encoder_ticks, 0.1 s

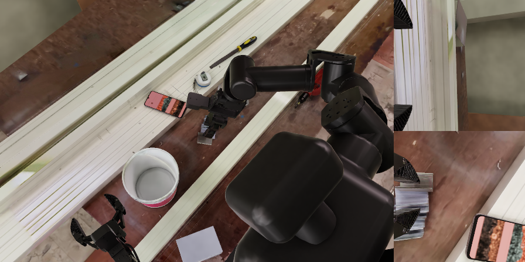R joints -29 -54 46 -104 -69 67 -15, 395 -261 44, 24 14 -96, 52 -85 1, 38. L joints 18 13 -3 -107 9 7 -4, 486 219 149, 96 -16 -24, -17 -99 0, 105. Camera 86 177 1140, 28 -33 -90, -77 -64 0
1716,1433,2567,866,1266,2809,1876,38,2254,2190,2019,826,2149,2131,2006,105

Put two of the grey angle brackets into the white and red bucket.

1724,1439,2572,868,1266,2808,1873,38,2254,2190,2019,826,2149,2131,2006,105
